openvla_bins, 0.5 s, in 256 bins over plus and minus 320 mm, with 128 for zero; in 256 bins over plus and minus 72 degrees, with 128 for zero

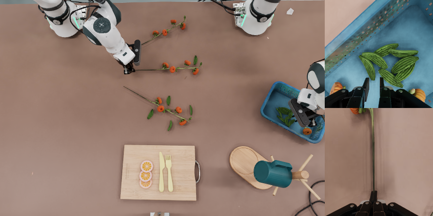R -157 -200 1184, 22 34 92, -2 94 -34, 1. L 635 47 1060, 4 34 94, -30 -89 33, 22. Camera 1059, -2 -34 -94

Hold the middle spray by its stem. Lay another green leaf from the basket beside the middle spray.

128 128 128 128 128 128 0 128 128 129 128 128 128 64
